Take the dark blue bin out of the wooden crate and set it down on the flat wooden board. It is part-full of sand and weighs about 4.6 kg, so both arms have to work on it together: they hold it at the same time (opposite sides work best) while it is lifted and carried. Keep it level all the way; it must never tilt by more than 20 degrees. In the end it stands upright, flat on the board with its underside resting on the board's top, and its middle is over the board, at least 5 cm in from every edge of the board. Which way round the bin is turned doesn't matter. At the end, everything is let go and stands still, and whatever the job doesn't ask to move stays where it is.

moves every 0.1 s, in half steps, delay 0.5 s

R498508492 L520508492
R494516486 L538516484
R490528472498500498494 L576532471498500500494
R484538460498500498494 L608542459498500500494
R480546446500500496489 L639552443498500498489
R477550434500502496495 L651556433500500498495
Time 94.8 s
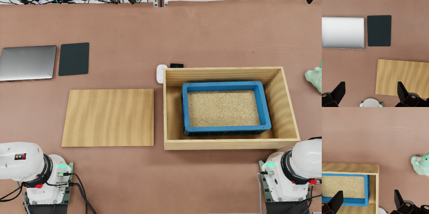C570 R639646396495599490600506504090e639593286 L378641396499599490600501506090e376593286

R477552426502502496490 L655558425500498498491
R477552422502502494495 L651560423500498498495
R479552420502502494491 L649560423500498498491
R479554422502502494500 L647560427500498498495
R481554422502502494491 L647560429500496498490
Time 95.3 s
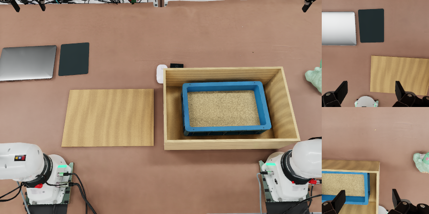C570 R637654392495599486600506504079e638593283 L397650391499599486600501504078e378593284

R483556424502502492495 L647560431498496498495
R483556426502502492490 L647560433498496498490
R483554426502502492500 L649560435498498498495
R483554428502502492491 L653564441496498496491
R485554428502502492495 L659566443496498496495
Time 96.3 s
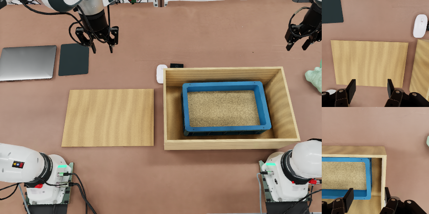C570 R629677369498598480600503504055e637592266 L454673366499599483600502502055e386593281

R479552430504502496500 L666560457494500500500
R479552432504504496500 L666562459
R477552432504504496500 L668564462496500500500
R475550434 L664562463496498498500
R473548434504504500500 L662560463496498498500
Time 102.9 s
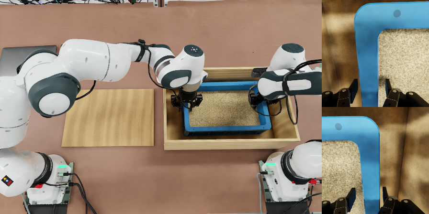C570 R619745338504597476600497503050e634592277 L530745337501597474600500501051e426631318

R484500496500500502478 L500500498498498502478
R484500496
R484500496
R484500496
R484500496
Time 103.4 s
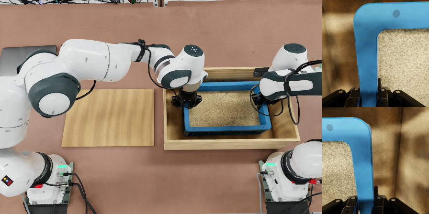C570 R621745339505597476600496502022e634592276 L530745337501597474600499501022e426631318

R484494500 L502492498
R486488502 L504482500
R486482506 L506474500
R486476508 L508466502
R486470512 L510458502
R486464514 L512448502
R484458518 L514440504
R484452520 L516432504
R484446522 L518424504
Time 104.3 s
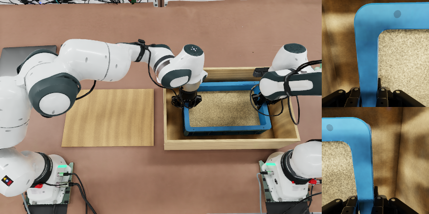C570 R621745339505597476600496502022e634592276 L530745337501596473600499502022e426631318

R486440526 L520416506
R488434528 L522408506
R488428530 L524400506506502496490
R488416530 L524390506506504496490
R486404528 L524380506506504496490
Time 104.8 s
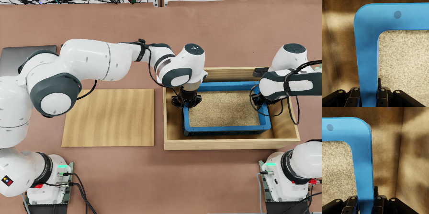C570 R620744338505597476600496502022e634592276 L529745337500596472600501502022e426632318

R484384526 L522360504508504494490
R482368524 L518342500508504494490
R480382524 L518354500508504494490
R476364520502502504490 L514338498508506494490
R476386520 L514358498508506494490
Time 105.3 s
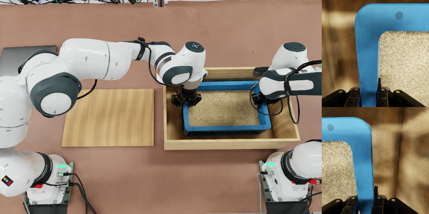C570 R620742338505597475600496502022e634592273 L529743337498596471600503503022e426631318

R474368516502500506490 L512342496506506492490
R472340516502500508490 L510318494506506492490
R472356518502500508490 L512334496506504492490
R474376520504500508490 L514356498508504492490
R472358520504500510490 L512340498508506492490
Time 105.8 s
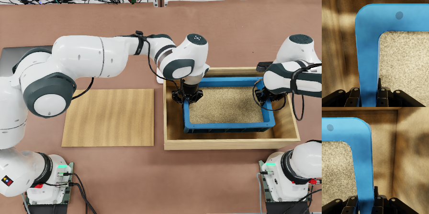C570 R620731338505597475600495501023e635593262 L529732337498596471600503502022e424627316

R470340520502500508490 L510324496506504492490
R472352522502500508490 L512338496506504490490
R474374524504500508490 L514360500508504490490
R470360524504500508490 L510350500508504490490
R462352522504500508490 L502342498506504490490
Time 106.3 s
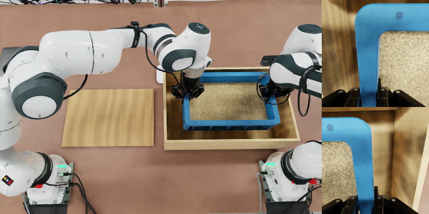C570 R619719337504597475600496501023e636594252 L527719337497596471600504501022e422622313

R464364522502500506490 L504354498506504490490
R458352524504500506490 L498344500508504490490
R446356522504500506490 L486348500508504490490
R434356519504500506490 L476350498506504490490
R414362517504500506490 L456360498506504488490
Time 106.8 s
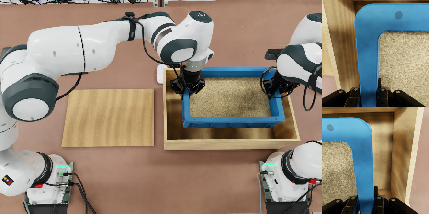C570 R617707337503597474600497501023e637596245 L526706337496596471600504501022e419618311

R426382517504500506490 L466380496508504488490
R414390517504500504490 L454390496508504488490
R402400517 L444400493508502488490
R388402517 L430406491506502488490
R390406521 L432410493508502488490
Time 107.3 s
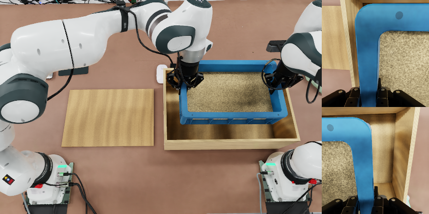C570 R612695337502597474600498501023e638597243 L520693338495595470600505501022e415614308

R384412525 L424418497510500488490
R380416529500498506490 L422424497512500488490
R376420531500496506490 L416428499512500488490
R398424533498496506490 L438430501512500488490
R394426533500496506490 L434432503512500488490
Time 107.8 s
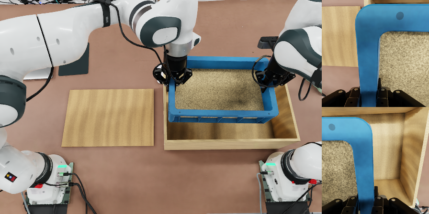C570 R599689335502597476600497500023e637597243 L508688337495595469600505500022e407606303

R390428535500496508490 L430434507512500488490
R380428535500498508490 L420434511514500488490
R394430535500498508490 L436432511514500490490
R390430535500498508490 L430432511514500490490
R386428535500498508490 L426432511514500490490
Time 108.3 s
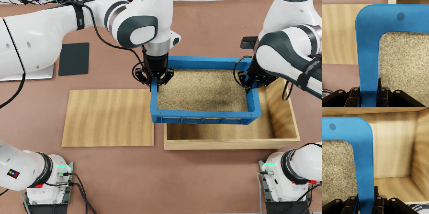C570 R584687334503597476600497500023e636595248 L492686336496595468600504500022e397598293

R376428533500498508490 L418432513514500490490
R392428533500498508490 L434432513514500490490
R388430533500498510490 L428432513514500492490
R384430533498498510490 L424432513514500492490
R376428533498498510490 L416432513514500492490
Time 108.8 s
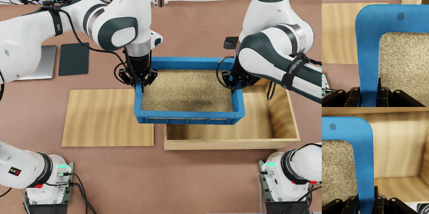C570 R570687334504597476600496500023e633594255 L478687336497595468600504500022e391594284

R392428533498498508490 L432430513514500492490
R388428535498498508490 L428430513514500492490
R386428537498496508490 L424430515516498492490
R378428537500496508490 L416430517516500492490
R394428539500496508490 L432430517516498492490
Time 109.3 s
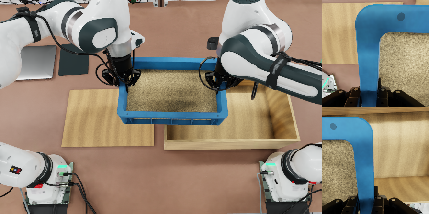C570 R555687333504597476600496500023e630593263 L463687336497595468600503499022e386592274

R388430537498498508490 L428430517516498494490
R386430537498498508490 L424430517516498494490
R378430537498498508490 L416432519516500494490
R392430539498498508490 L430430521516500494490
R388432539498498508490 L424430521518500496490
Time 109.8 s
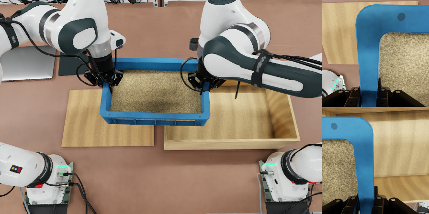C570 R540686333503597477600497499022e626593273 L448688336498594467600502499022e381592265

R382432539498498508490 L420430523518502496490
R374432539498500508490 L412430525518502496490
R390432537496500508490 L428430523518502498490
R388436535496500508490 L424432523518502498490
R384440537496500508490 L420434523518502498490
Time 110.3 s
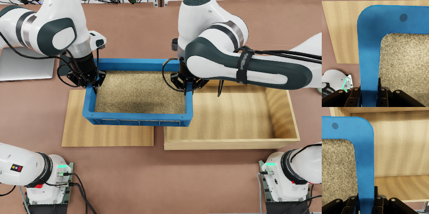C570 R526686332504597477600496500022e620595284 L434688335499594466600501500022e378592257

R378442535496500508490 L414438525518502498490
R370450535496500508490 L406444525518502500490
R366458535494500510490 L402450523518502500490
R386460535494500510490 L420448523518500500490
R394470535494502508490 L428458523518500502490
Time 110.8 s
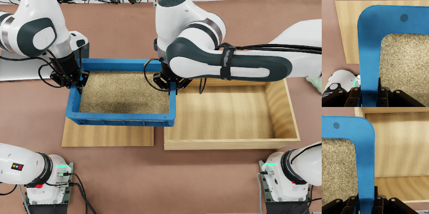C570 R511685332504597478600496501022e613600295 L420688335500594466600500500022e375594251

R398476535494502508490 L434468527520502500490
R408494535494502508490 L442484529520502500490
R414510535496504508490 L448500534522502500490
R424528535496504508490 L458518534522502502490
R434540535496504510490 L466528536522504502490
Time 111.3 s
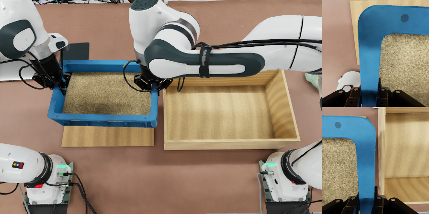C570 R494688332504597478600496502022e603608304 L403691335501594465600499501022e374595247

R442528535496504510490 L476514538520504502490
R450530536498504510490 L482518542520506502490
R456534536498504510490 L488522546518506502490
R460526538500504510490 L492516550518508502490
R464534536500504510490 L496524550516508502490
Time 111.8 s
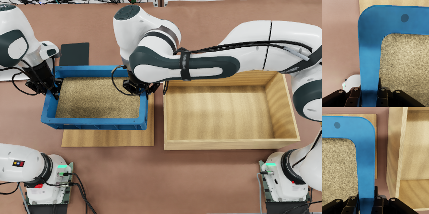C570 R485698332505597477600495502022e594616309 L394703333502594466600498502022e373595246

R466542536500504510490 L498532552514508502490
R468532536500504510490 L502524552514508502490
R470538536500504510490 L502532552512508502490
R472544536502502510490 L504538552512508502490
R474532538502502510490 L506528552512508502490
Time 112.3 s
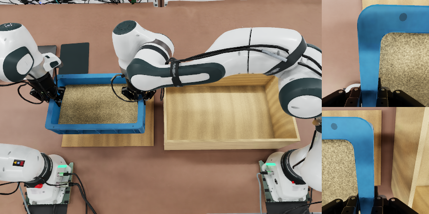C570 R482712332505597476600495502022e590622312 L391716332502595468600499503022e374594249

R474536538502502510490 L506532550512508500490
R476536536502502510490 L506536550512508500490
R476514538502502508490 L508516550512508500490
R476508538502502508490 L508508548512508500490
R478502538502500508490 L508502548512508500490
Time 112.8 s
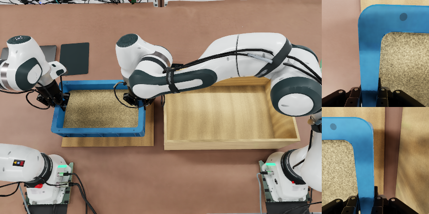C570 R482727332505597475600496502022e588626314 L390731332502595469600499503022e375592259

R478502538502500508490 L508496548512508500490
R478502538502500508490 L508494548512508500490
R478502536502500508490 L508492544512508500490
R480500534502500508490 L508488542512508500490
R480496534502500508490 L508484540512508500490
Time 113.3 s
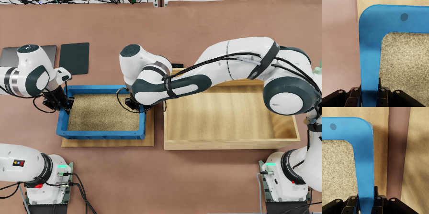C570 R481738332504597475600496501022e586630316 L390741332502595469600499503022e376591270

R480496532502500508490 L506488538512508500490
R482500530502500506490 L504492534512508500490
R484506530502500506490 L504494532512508500490
R486510528502500506490 L502498528512508500490
R488512528502500506490 L502500528512508500490
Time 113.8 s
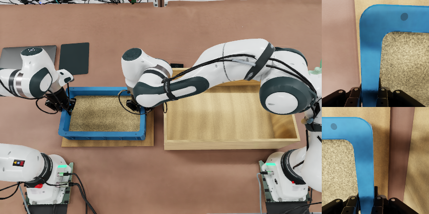C570 R481743332503597475600497501022e585631317 L390745333501595469600500503022e377592275

R488512528502500506490 L502500528512508500490
R488512528502500506490 L502500528512508500490
R488512528502500506490 L502500528512508500490
R488512528502500506490 L502500528512508500490
R488512528502500506490 L502500528512508500490
R488512528502500506490 L502500528512508500490
R488512528502500506490 L502500528512508500490
R488512528502500506490 L502500528512508500490
R488512528502500506490 L502500528512508500490
R488512528502500506490 L502500528512508500490
R488512528502500506490 L502500528512508500490
R488512528502500506490 L502500528512508500490
R488512528502500506490 L502500528512508500490
R488512528502500506530 L502498528512508500530
R488510528502500506530 L502498528512508500530
R488508528502500506530 L502496528512508500530
R498512528500500502519 L500494520510508500520
R508508526500500500506 L498482506504506500507
R512502522 L496472500502506502500
R514470520 L496438496
R516440518 L494406492
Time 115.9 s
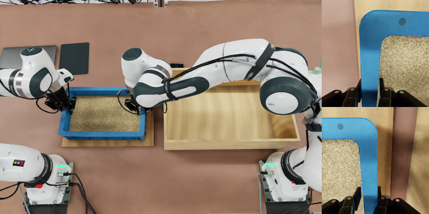C570 R479741332500597476600500501046e585631317 L391744336502596472600499503044e377592275

R518410516 L494376492
R520390514494500496500 L492358492
R518392512492502496500 L490362490
R522404512492502496500 L488372488
R522440514490502494500 L486406486
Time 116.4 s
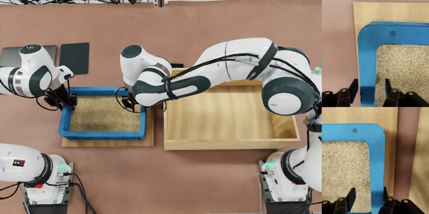C570 R477736334499598478600502501052e587628315 L392740337502596473600499502052e376592269

R522468514490502494500 L486434488
R520498514488502494500 L484464488
R518516514488502496500 L484484490
R518524514488502496500 L484492490
R518524514488502496500 L484494492
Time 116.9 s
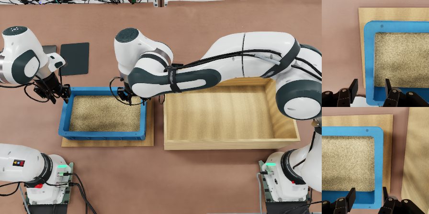C570 R477712334498598481600502502052e590621311 L393716338502597474600498500052e375593252

R518526514490502496500 L484494492
R518526514490502496500 L484494492
R514524514490500496500 L484494494
R508522510492500498500 L488494498
R500516504 L492496500
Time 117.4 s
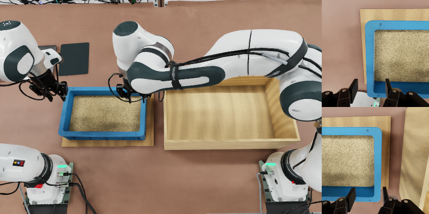C570 R478709334498598480600502502052e591620310 L393713337502597475600498500052e374595247

R492506500 L496498500
R490498498
R490494498
R492494498
R496496498
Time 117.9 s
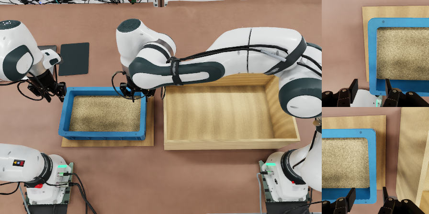C570 R481712336501597476600500500052e591621312 L391712337500596473600499499052e374595247

hold
hold
R502504502
R502504502
R502502504
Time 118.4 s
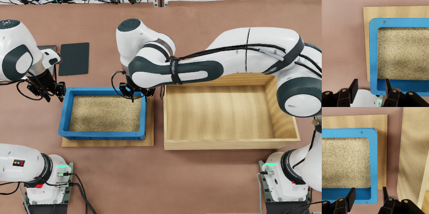C570 R480712336500597475600500501052e591622313 L391712337500596474600500499052e374595247

hold
hold
hold
hold
hold
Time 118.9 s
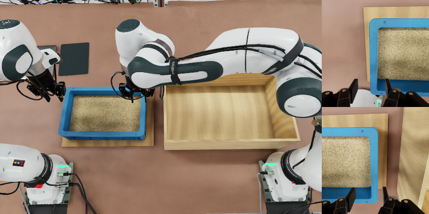C570 R480712335500597475600500501052e590622313 L391712337500596474600500500052e374595247

hold
hold
hold
hold
hold
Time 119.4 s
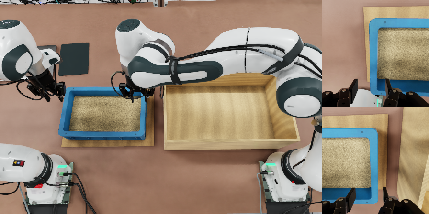C570 R480712336500597475600500501052e590622313 L391712337500596474600500500052e374595247

hold
hold
hold
hold
hold
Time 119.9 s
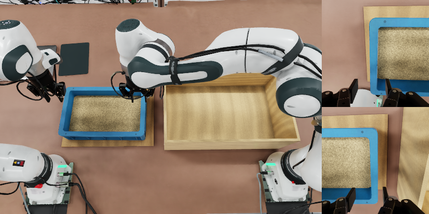C570 R480712336500597475600500501052e590622313 L391712336500596474600500500052e374595246

hold
hold
hold
hold
hold
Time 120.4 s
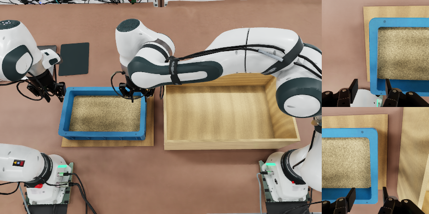C570 R480712336500597475600500501052e590622313 L391712336500596474600500500052e374595246

done
